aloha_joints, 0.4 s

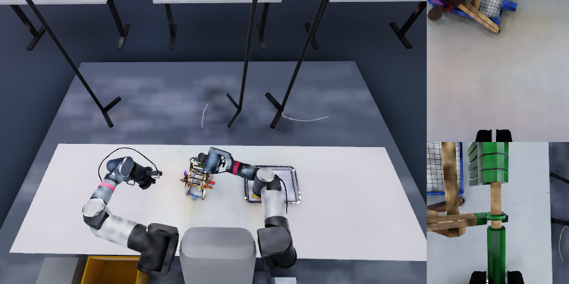R joints -96 -25 66 -72 -52 83 -98, 479 18 213, 38 -4 -92, 91 -18 38, 13. L joints -45 87 -33 -82 -67 -74 -3, 357 366 217, 1 -42 -91, -100 -1 0, 0. Camera -103 4 1400, 53 2 -85, 2 -100 -1
[-0.794, 1.518, -0.580, -1.427, -1.161, -1.289, -0.046, 0.00, -1.683, -0.431, 1.154, -1.260, -0.913, 1.453, -1.703, 0.29]

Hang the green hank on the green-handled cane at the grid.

[-0.794, 1.518, -0.580, -1.427, -1.161, -1.289, -0.046, 0.00, -1.661, -0.450, 1.153, -1.292, -0.899, 1.430, -1.687, 0.00]
